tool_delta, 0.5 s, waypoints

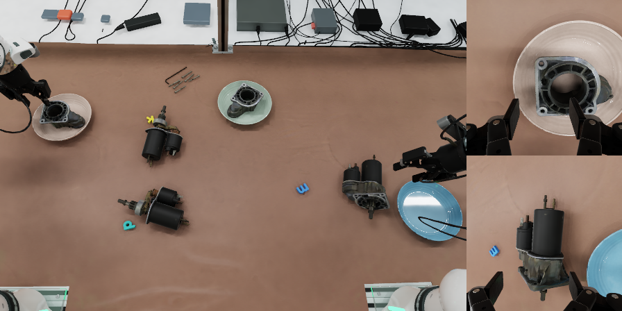R 508 800 363, -48 88 6, 85 48 -22, 81. L -616 845 621, 0 100 0, 100 0 7, 58. Camera 951, 3 89 46, 100 -3 0

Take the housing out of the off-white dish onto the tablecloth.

R500499500500500500501 L500498563500500500501
